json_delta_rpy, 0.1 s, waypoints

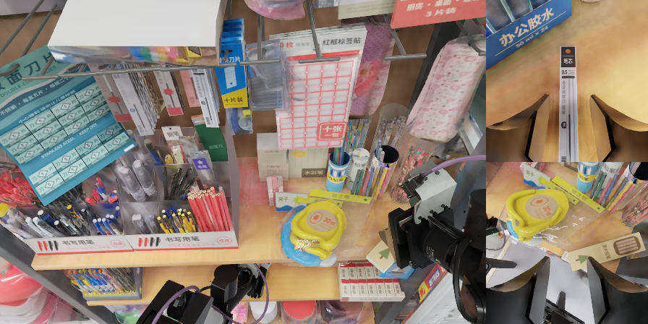R 192 -164 465, 76 43 -48, 50 -87 1, 42. L 283 102 33, 80 -47 -38, -51 -86 1, 45. Camera -128 10 1065, 61 13 -78, 8 -99 -10

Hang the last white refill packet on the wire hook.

{"right": {"position": {"x": 1.9, "y": -1.0, "z": -5.6}, "rotation": {"roll": -0.3, "pitch": 1.2, "yaw": -0.3}}, "left": {"position": {"x": 6.9, "y": -2.3, "z": 5.6}, "rotation": {"roll": -1.1, "pitch": -2.4, "yaw": 0.0}, "grip": 0.53}}
